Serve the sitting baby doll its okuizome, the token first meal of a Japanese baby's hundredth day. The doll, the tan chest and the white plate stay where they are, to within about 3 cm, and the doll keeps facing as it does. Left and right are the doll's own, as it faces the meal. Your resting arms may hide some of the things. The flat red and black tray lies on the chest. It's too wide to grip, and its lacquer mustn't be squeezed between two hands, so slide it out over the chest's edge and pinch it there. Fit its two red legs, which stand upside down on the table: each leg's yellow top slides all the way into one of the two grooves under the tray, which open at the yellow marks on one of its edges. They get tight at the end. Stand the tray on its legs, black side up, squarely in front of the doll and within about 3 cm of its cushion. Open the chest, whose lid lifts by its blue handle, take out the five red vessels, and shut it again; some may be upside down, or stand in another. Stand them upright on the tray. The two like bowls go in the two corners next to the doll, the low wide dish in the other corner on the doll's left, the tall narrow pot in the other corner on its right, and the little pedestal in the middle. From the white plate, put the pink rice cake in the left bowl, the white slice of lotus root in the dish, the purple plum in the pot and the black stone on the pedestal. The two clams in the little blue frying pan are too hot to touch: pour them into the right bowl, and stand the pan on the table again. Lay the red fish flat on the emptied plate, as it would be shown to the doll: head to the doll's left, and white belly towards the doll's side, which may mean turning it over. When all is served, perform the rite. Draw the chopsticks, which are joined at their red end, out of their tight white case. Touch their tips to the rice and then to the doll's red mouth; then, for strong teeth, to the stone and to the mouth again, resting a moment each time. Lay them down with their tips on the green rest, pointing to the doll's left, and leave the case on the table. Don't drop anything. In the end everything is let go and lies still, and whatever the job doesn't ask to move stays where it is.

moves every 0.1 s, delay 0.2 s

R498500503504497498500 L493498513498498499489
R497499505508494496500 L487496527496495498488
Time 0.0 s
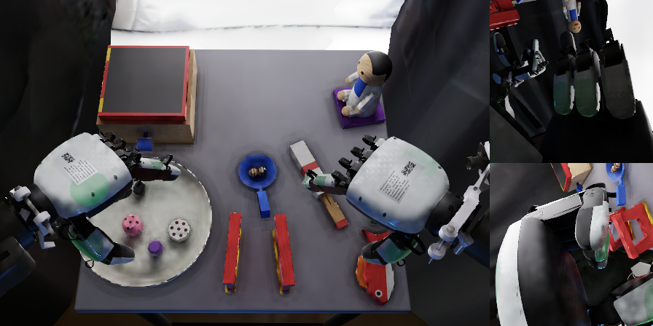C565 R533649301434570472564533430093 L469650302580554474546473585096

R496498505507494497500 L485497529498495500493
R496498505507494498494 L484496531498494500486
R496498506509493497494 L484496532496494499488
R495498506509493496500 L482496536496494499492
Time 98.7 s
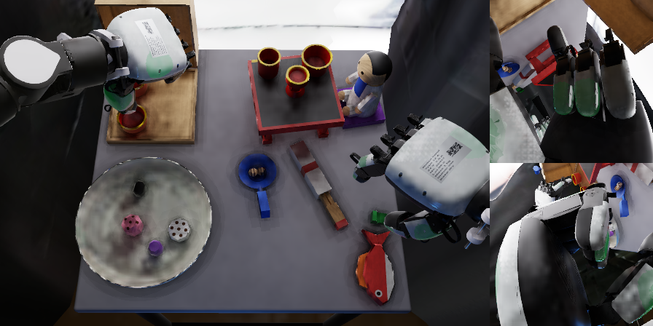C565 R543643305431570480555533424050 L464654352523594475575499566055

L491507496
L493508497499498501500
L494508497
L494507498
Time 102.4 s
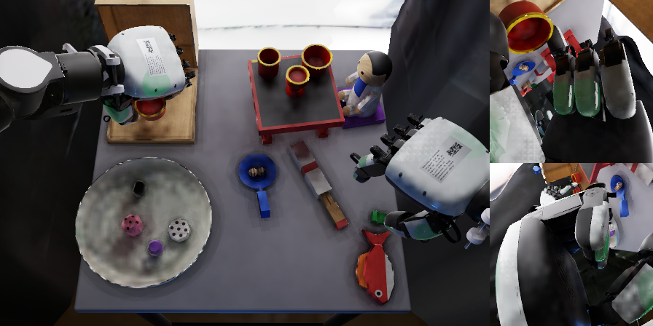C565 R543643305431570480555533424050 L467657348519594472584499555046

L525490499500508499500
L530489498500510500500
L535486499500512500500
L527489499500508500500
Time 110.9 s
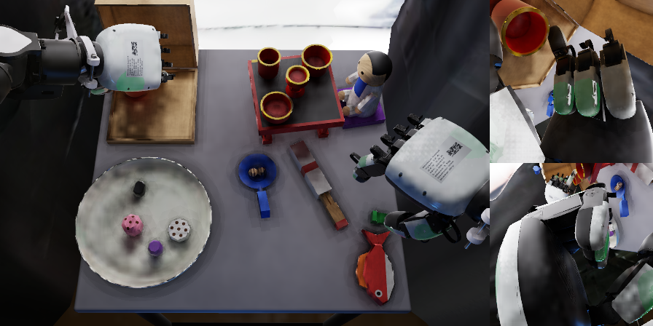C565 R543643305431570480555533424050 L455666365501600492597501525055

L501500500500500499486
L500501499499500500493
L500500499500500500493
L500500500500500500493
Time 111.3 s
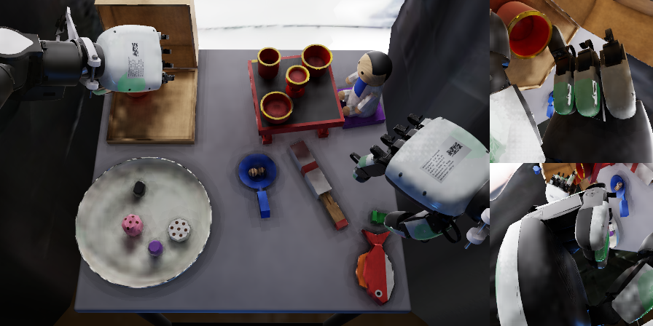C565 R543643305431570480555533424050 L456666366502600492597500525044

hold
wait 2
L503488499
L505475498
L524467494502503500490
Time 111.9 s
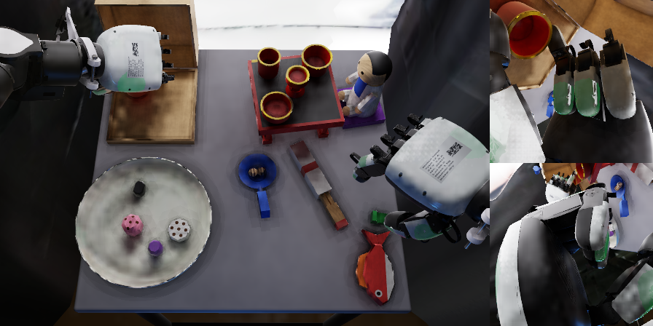C565 R543643305431570480555533424050 L456666365501600491597501526044

L536465491502504501490
L541474489501505501490
L542482491502506500490
L539487492501505500490
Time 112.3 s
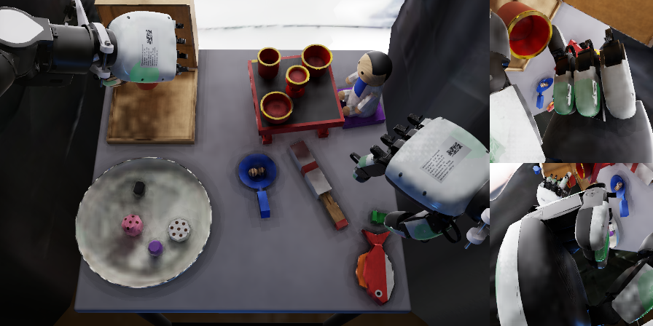C565 R543643305431570480555533424050 L464656362500600491597502524044

L527491495501503500490
L528490496501503500490
L532489494500503501490
L538486493500504501490
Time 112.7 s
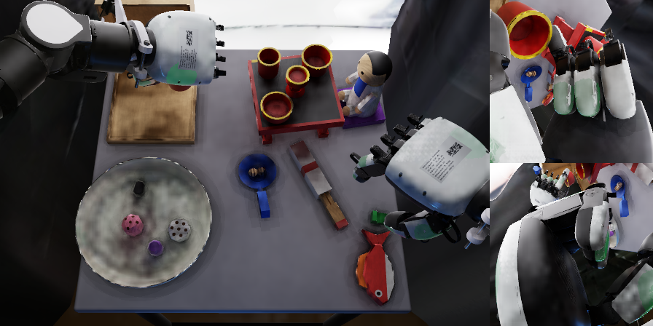C565 R543643305431570480555533424050 L477651359499600491598502518044

L531489494500504500490
L530488493500505499490
L531487490499505500490
L534484489499505500490
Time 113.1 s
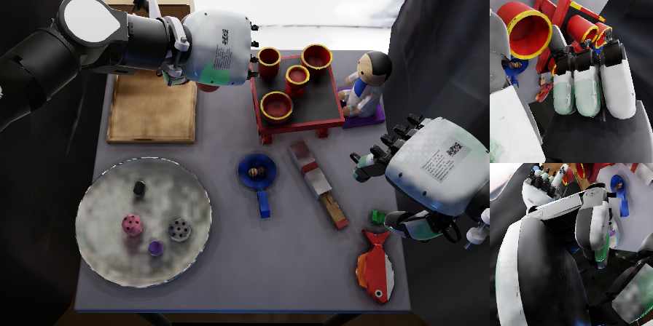C565 R543643305431570480555533424050 L489648356498599489599503514044

L526488492500504499490
L529489489499505499490
L531488487497505500490
L535486486497507500490
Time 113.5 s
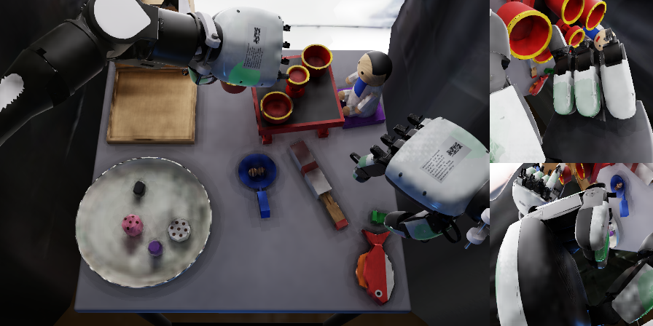C565 R543643305431570480555533424050 L499643352498599488599503510044

L526489490499505499490
L527492488499504499490
L530494486499503499490
L535493485500504499490
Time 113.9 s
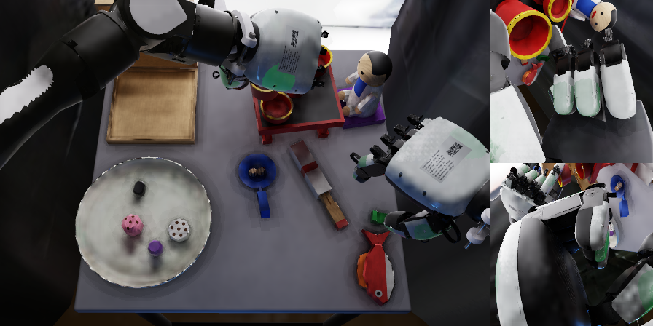C565 R543643305431570480555533424050 L509639347497599484600503503044

L538498490502503499490
L535504496503503499490
L529506500504501499490
L519507500
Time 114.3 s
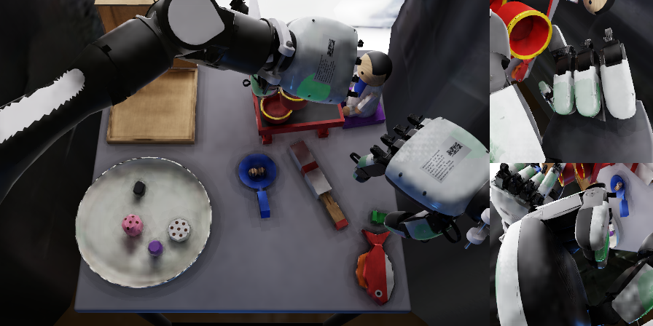C565 R543643305431570480555533424050 L520638343498599484600502500044

L513506503502500499490
L508507507
L506508507502499499490
L506507505
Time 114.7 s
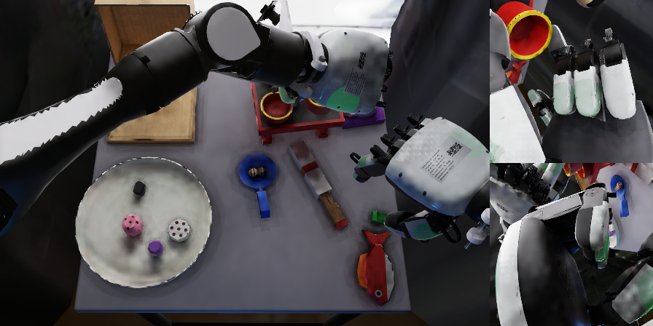C565 R543643305431570480555533424050 L528641343499599488600501498044

L506505504501499500490
L507504504502500500490
L506504504
L505505504501499499490
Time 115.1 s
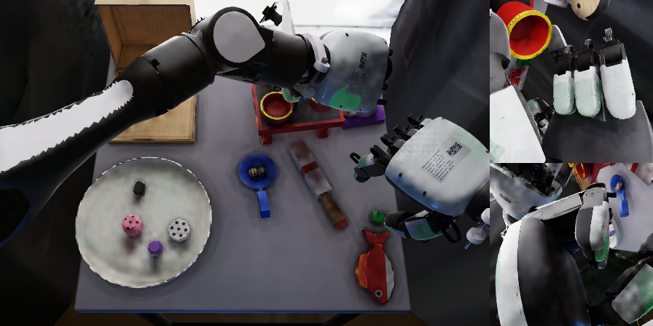C565 R543643305431570480555533424050 L529643345499600490600501500044

L503503503
L501502501
L501500501
hold
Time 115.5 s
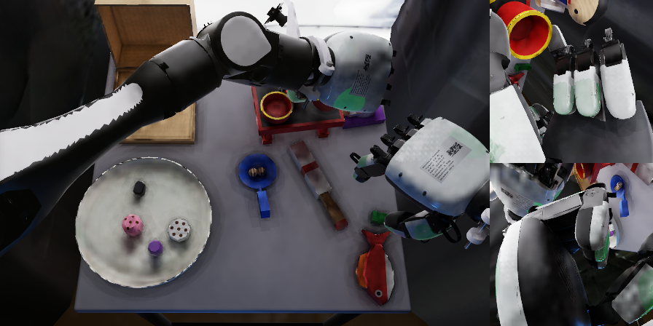C565 R543643305431570480555533424050 L531645346500600492600500500044

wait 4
L500503499500496500490
L499506499500493500490
L500506498501496500490
L500507498
L500507499
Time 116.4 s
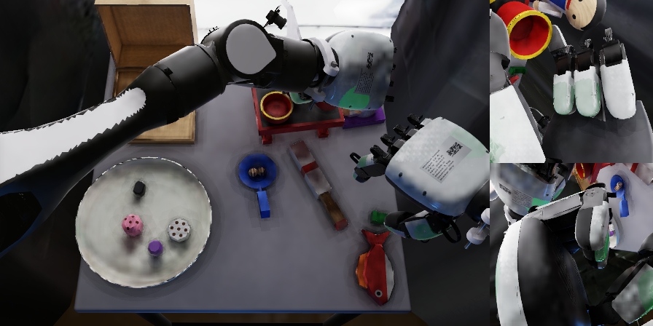C565 R543643305431570480555533424050 L531645346501600492600499506044

L500507501
L500508500
L500505500499499500520
L500503499499499500520
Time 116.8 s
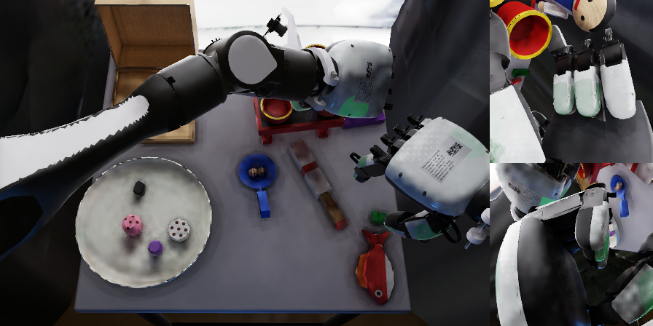C565 R543643305431570480555533424050 L531648346501600492600500506044

L501501499500500500512
L500500499500500500509
L500501499500500500507
L500501500500500500505
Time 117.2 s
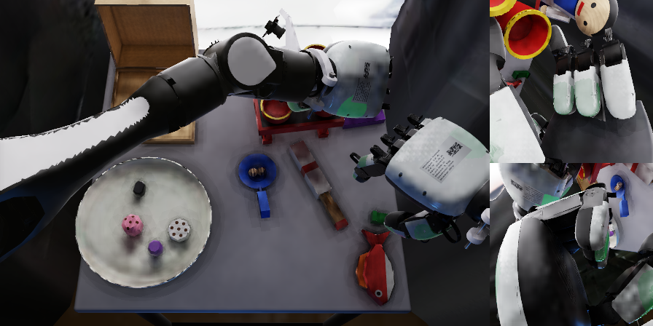C565 R543643305431570480555533424050 L531649346501600492600500507051

L500501499500500500505
L500500500500500500505
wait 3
L499488500
L499475500
L491468505505502500495
L481468511509503500495
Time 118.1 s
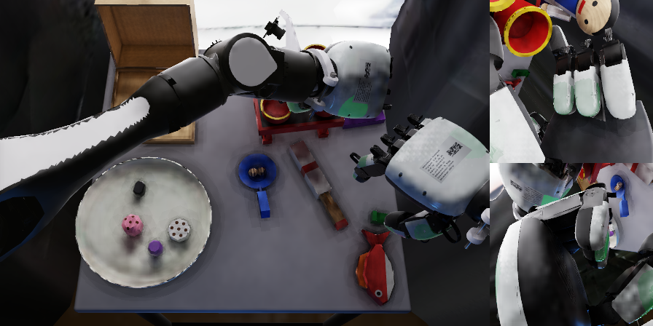C565 R543643305431570480555533424050 L531648345501600491600500507054

L469477515508502500494
L464484517507500500500
L463488516506499500500
L463490515507500501500
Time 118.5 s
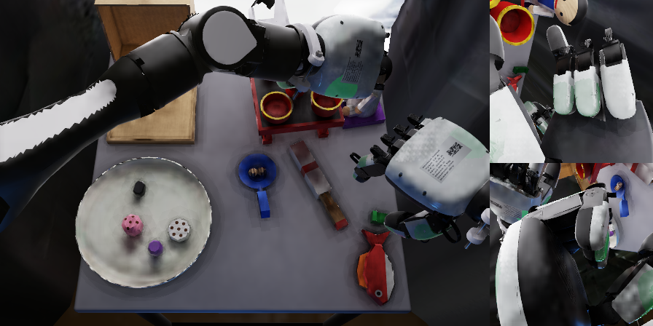C565 R543643305431570480555533424050 L525637350501600501600499503052

L463490515507500501500
L463491516506500500500
L463492516506499500494
L462493516506499500494
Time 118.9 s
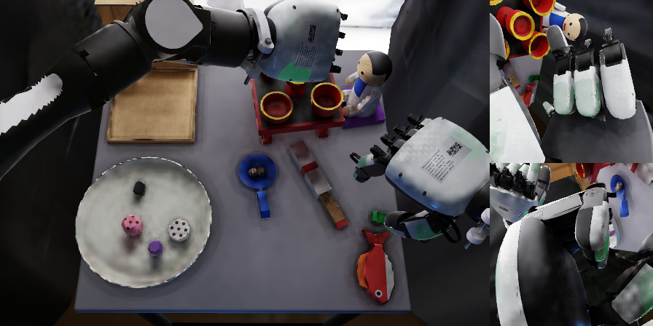C565 R543643305431570480555533424050 L512633356500599512600500502051

L461493517507499500500
L474496511503498500500
L473497510503498500500
L469495513506500501500
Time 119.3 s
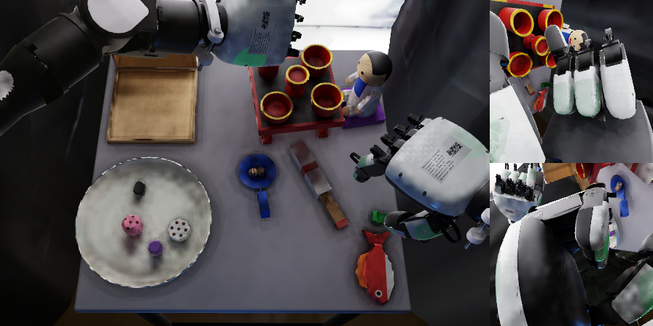C565 R543643305431570480555533424050 L500630362500598521600499501046

L464495513506500501500
L460496515506499501495
L458496516506498500495
L460496515506499500500
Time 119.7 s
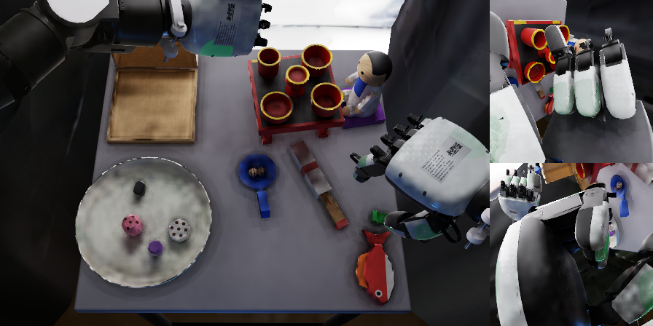C565 R543643305431570480555533424050 L490627367500595530600500500045

L462498515506499500500
L466499514506499500500
L471500511505499500500
L477500509503499500500
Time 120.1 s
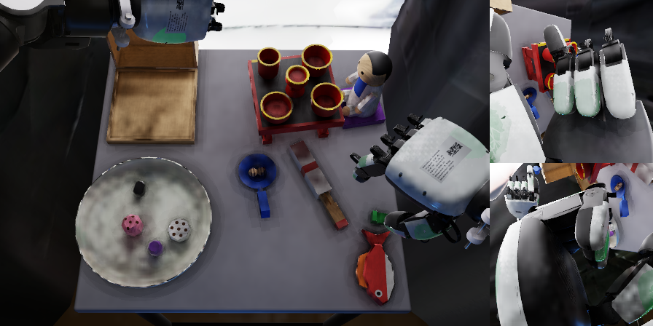C565 R543643305431570480555533424050 L477625373500592540600500500041

L483501506502500500500
L488502507502500500500
L491504506502500500500
L492504506502500500500
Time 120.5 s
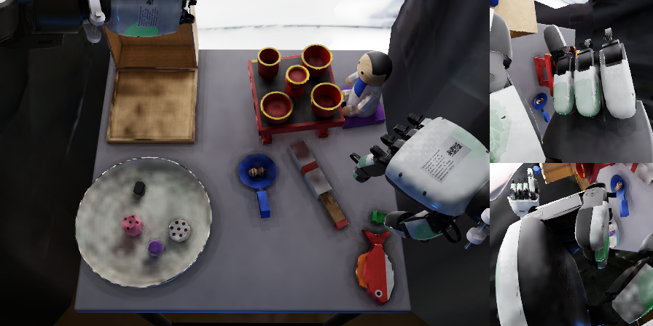C565 R543643305431570480555533424050 L469625377500589545600500500041

L495504505502500500500
L496504505
L496504505502500500500
L495503505
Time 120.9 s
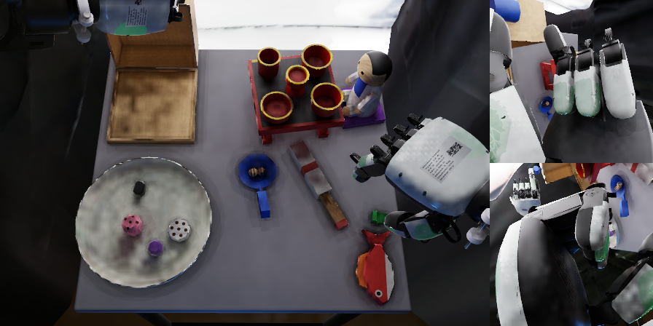C565 R543643305431570480555533424050 L465626379499588548600501500041

L497503503
L499502501
hold
hold
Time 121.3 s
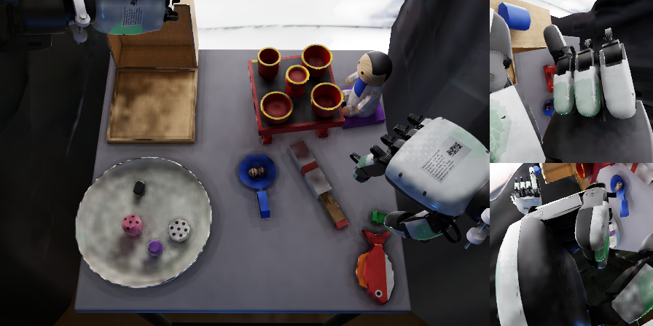C565 R543643305431570480555533424050 L464627381499587549600501501041

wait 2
L501505503
L500508506
L500509507500500501500
L501506505
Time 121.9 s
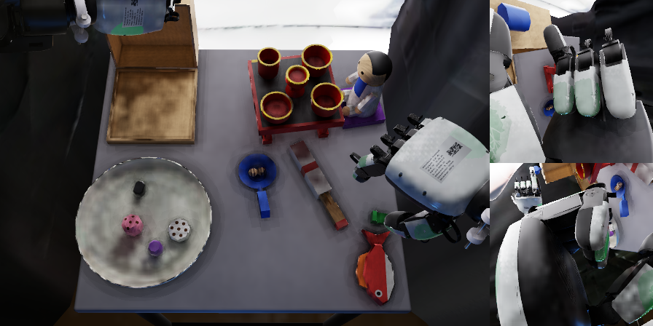C565 R543643305431570480555533424050 L464628381500587550600500500041

L501505504
L501506504
L500507505
L500507505
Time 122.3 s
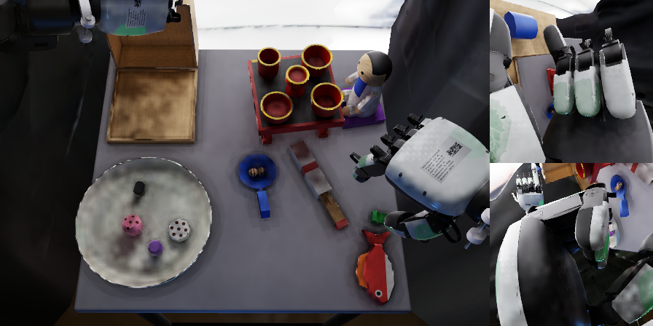C565 R543643305431570480555533424050 L464630383499587550600501500041

L500505504
L500502502500500500473
L500501501500500500473
L500500501500500499482
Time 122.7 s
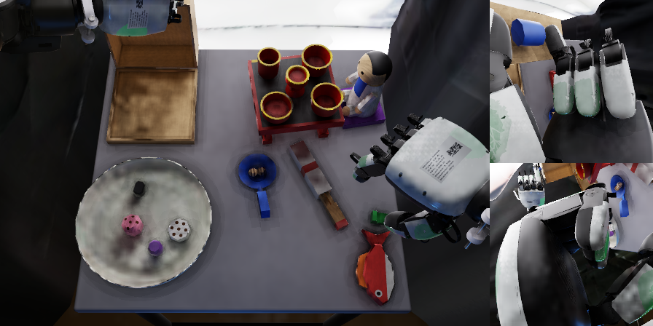C565 R543643305431570480555533424050 L464633385499587550600501500037

L501500500500500499495
hold
hold
L500497492499500500506
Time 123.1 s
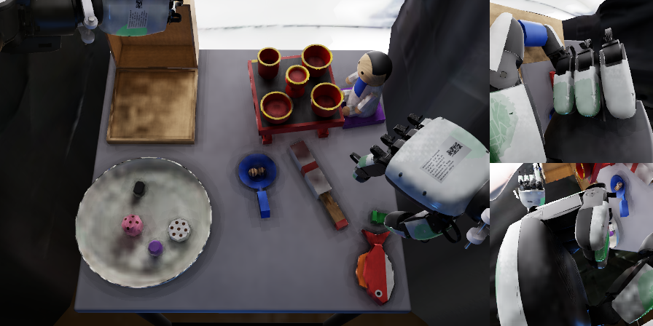C565 R543643305431570480555533424050 L464633385499587550600501500021

L499494484498500500500
L500495472496500500500
L499496464495500500500
L499497473497500500500
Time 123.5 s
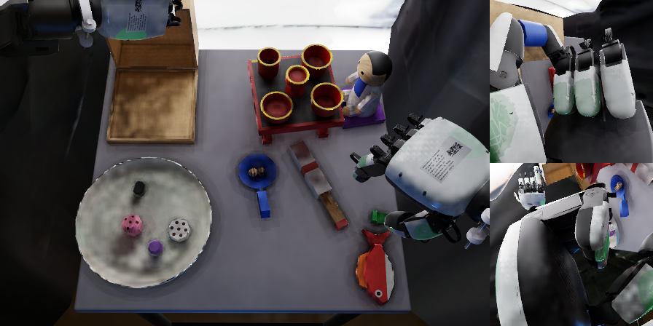C565 R543643305431570480555533424050 L464632381499588548600501500021

L499501473497501500500
L499505468496500500500
L499505468496500500500
L499509466495500500500
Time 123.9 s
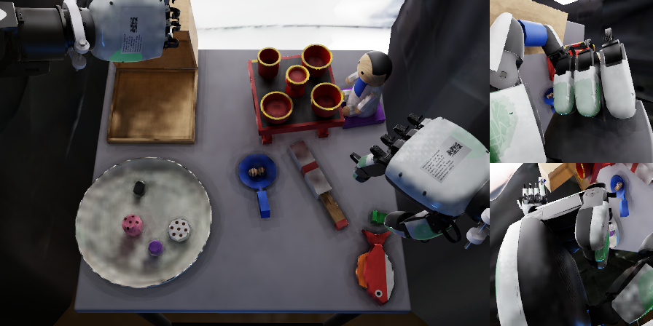C565 R543643305431570480555533424050 L464632370499590543600501500021

L499513465494500500500
L499513469495500500500
L499517470495500500500
L500521469494500500500
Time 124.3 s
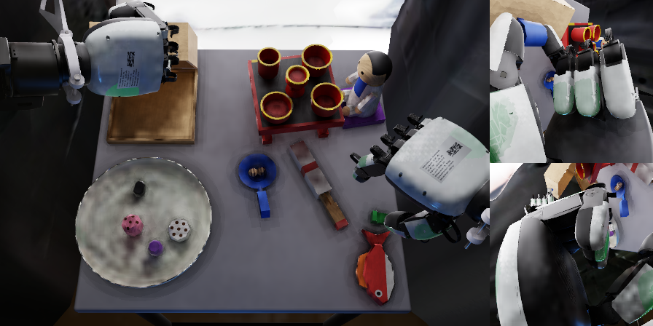C565 R543643305431570480555533424050 L464635358499593538600501500021

L499520472494500500500
L500524474494500500500
L500528475495500500500
L500527477495500501500
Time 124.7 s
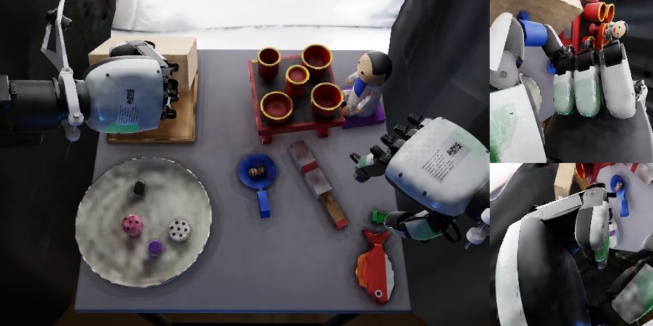C565 R543643305431570480555533424050 L464642347499595531600501500021

L500529481494500501500
L501528485495500500500
L501527487495500500500
L503519490496500500500
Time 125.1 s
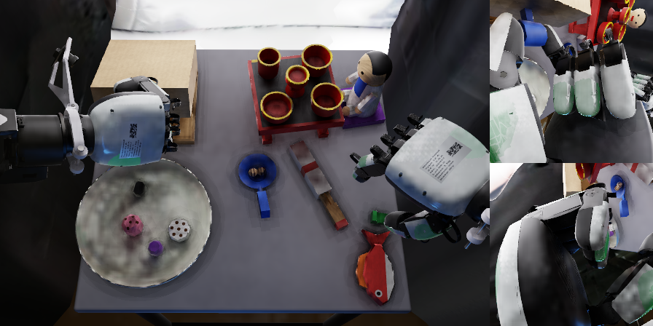C565 R543643305431570480555533424050 L463652339500597525600500499021

L502516494
L500515496498500501500
L501514496
L501511497498501500500
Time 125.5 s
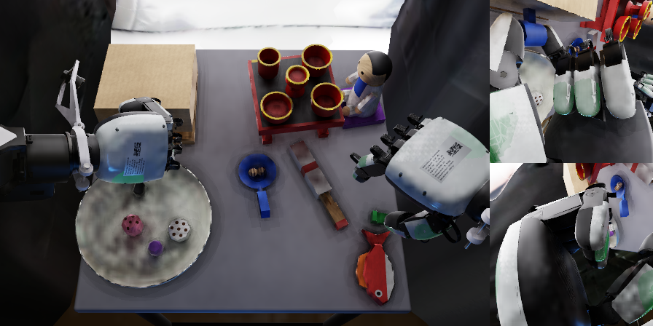C565 R543643305431570480555533424050 L464659336500598521600500500021

L501507498
L501506499
L500506499
L500508499
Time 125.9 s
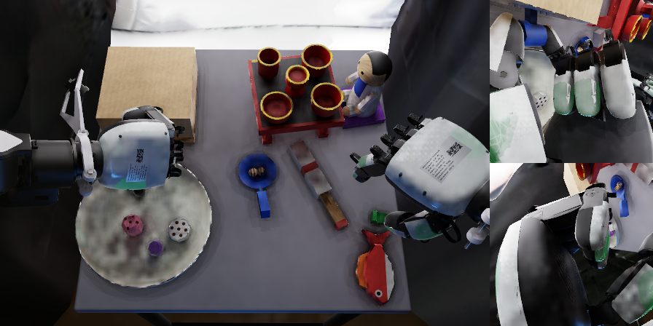C565 R543643305431570480555533424050 L464663335499598518600501500021

L501508499499500500500
L501506500
L500503500
hold
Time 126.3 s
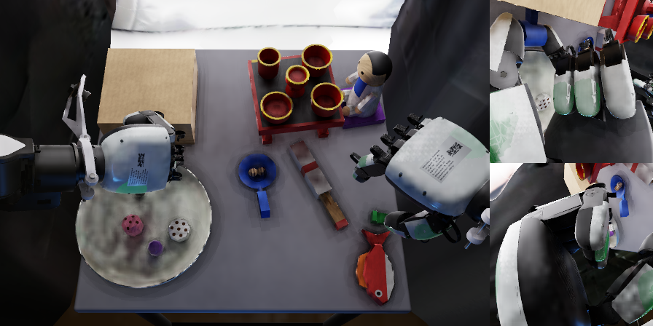C565 R543643305431570480555533424051 L464665334500598518600501499021

hold
hold
L501501500500500500526
L501501500500500500526
L501501500500500501517
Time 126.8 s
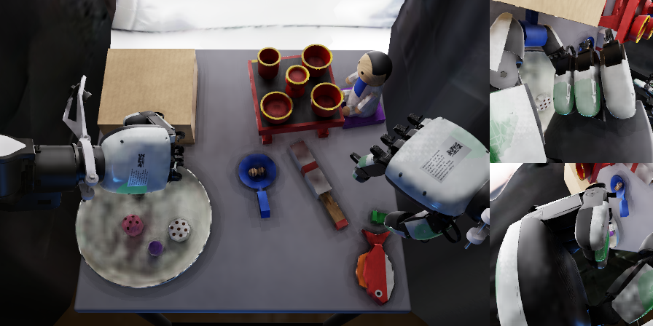C565 R543643305431570480555533424051 L464665334500598518600500499022

L499500501500500501511
L498499501500500500508
L499499500500500500506
L499499500500500500505
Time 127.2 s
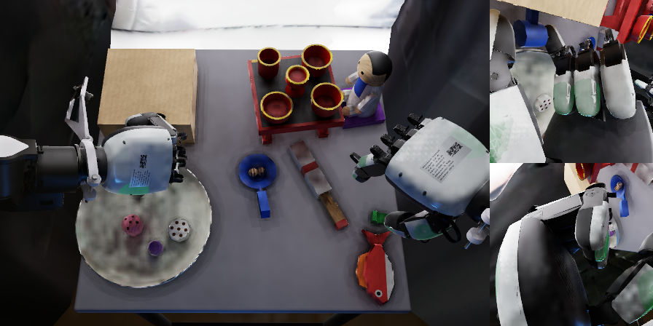C565 R543643305431570480555533424051 L464666334499599517600501499035

L500500500500500500505
hold
L500489498
L500477496
L500474493498500499500
L498478491495499498500
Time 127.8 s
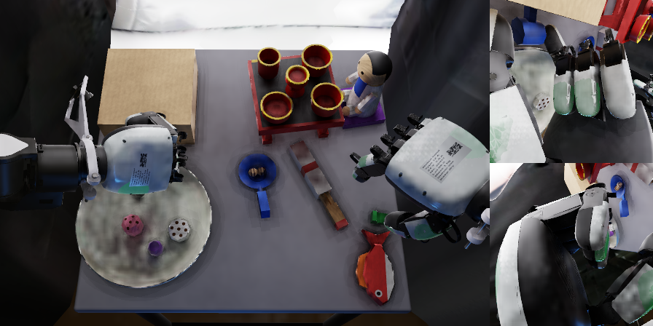C565 R543643305431570480555533424051 L464664334499599516600501499036

L497486485489498497500
L497491479485498497500
L497495475485498498500
L498498474485498498500
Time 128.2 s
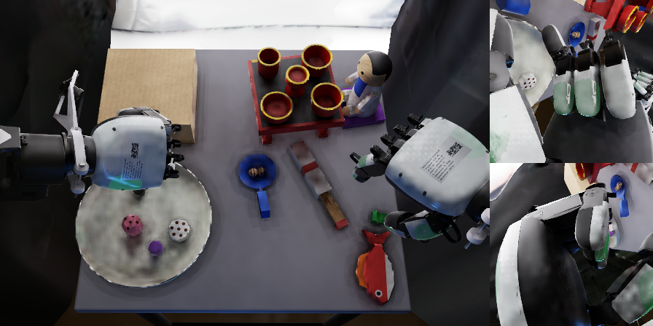C565 R543643305431570480555533424051 L464658328502600502600498503036

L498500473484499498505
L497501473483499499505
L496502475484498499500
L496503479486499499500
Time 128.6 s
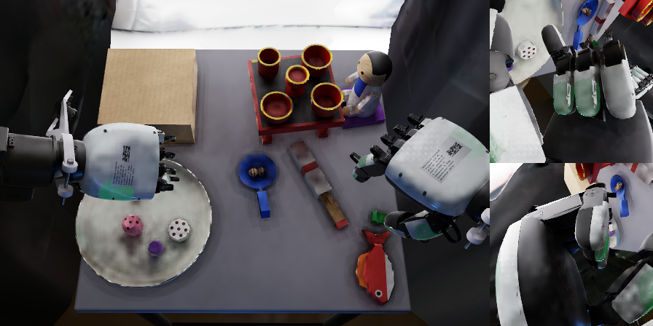C565 R543643305431570480555533424051 L463658317505597478600497507037

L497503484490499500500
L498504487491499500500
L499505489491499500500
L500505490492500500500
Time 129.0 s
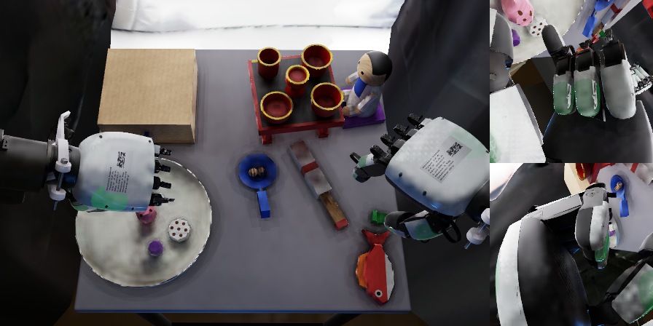C565 R543643305431570480555533424051 L462658309506592460599498510037

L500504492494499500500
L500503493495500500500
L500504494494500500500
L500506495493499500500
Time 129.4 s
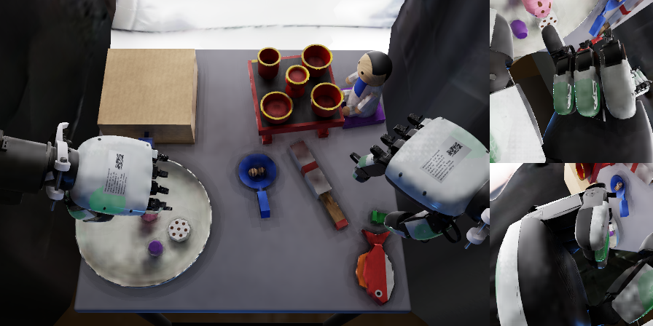C565 R543643305431570480555533424051 L461660306507587452599499512037

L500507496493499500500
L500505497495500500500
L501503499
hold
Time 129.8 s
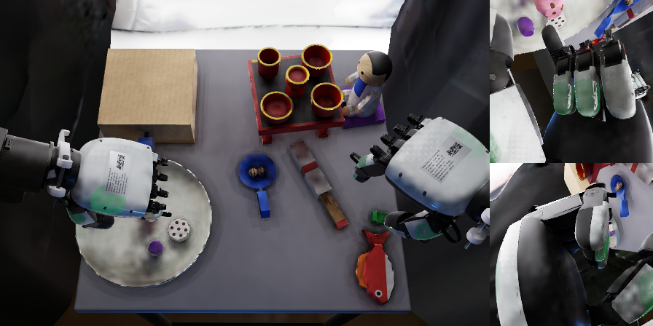C565 R543643305431570480555533424051 L460662304507583444599501513037

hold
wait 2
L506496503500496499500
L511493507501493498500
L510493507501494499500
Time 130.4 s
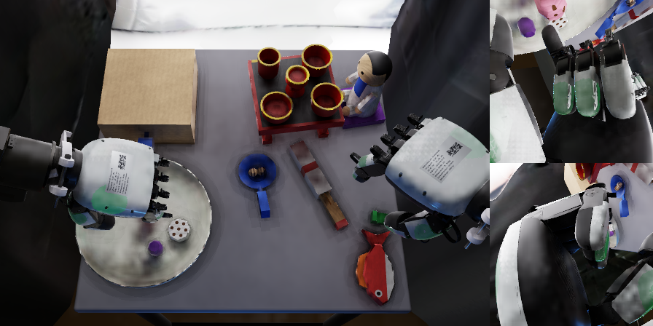C565 R543643305431570480555533424051 L461662304507582443599501514037

L509495506501495499500
L508497507501495499500
L507499507500495500500
L506499505500496500500
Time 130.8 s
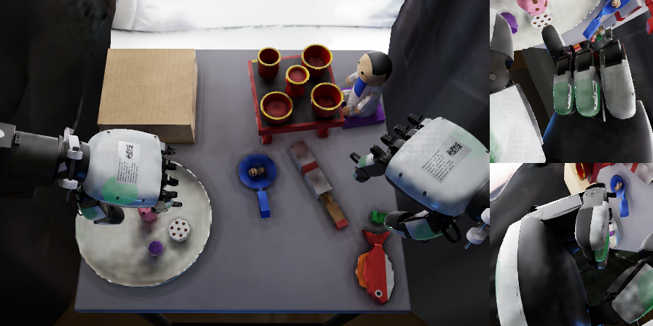C565 R543643305431570480555533424051 L464660306513582444598499522037

L504502504501497500500
L502504503500496501500
L501506503499495501500
L501506502500497501500
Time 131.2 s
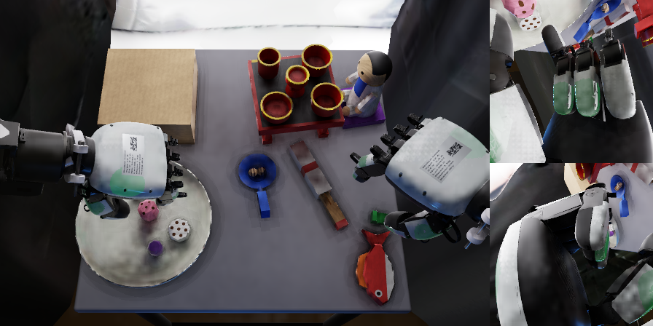C565 R543643305431570480555533424051 L466660309517582445596499528037

L501504501
hold
hold
hold
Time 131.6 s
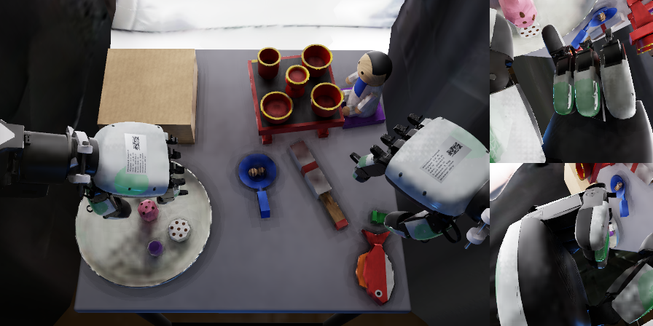C565 R543643305431570480555533424051 L466662309518582446595500531037

hold
L500505500
L500509500
L500511499
L499507500
L499506500
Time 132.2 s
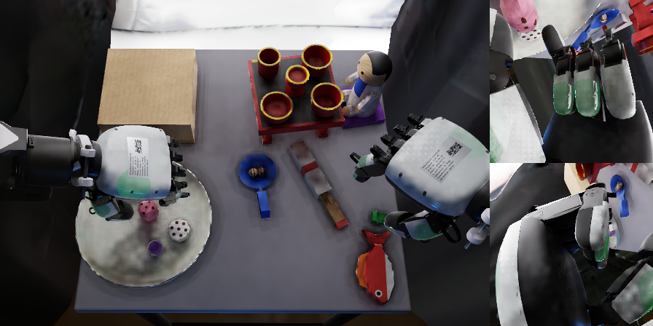C565 R543643305431570480555533424051 L466664309517582446595500531037

L500507501
L500508500
L500508500
L500505500
